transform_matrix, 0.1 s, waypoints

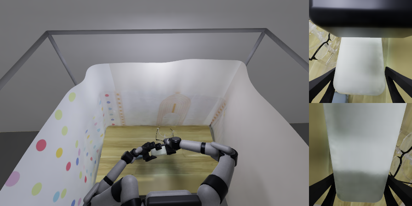R 383 -57 192, -2 5 -100, 98 18 -1, 68. L 365 53 192, 13 -76 -64, -98 -19 3, 76. Camera -49 69 1277, 64 -2 -77, -3 -100 1
right matrix: -0.180 0.983 -0.017 0.383 0.982 0.181 0.047 -0.057 0.049 -0.008 -0.999 0.192; gripper: 0.068
left matrix: 0.139 -0.982 0.129 0.365 -0.621 -0.188 -0.761 0.053 0.772 0.026 -0.636 0.192; gripper: 0.076

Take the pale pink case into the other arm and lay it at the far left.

right matrix: -0.182 0.983 -0.015 0.383 0.982 0.182 0.050 -0.057 0.051 -0.005 -0.999 0.192; gripper: 0.027
left matrix: 0.131 -0.982 0.138 0.367 -0.621 -0.190 -0.760 0.053 0.772 0.014 -0.635 0.192; gripper: 0.035
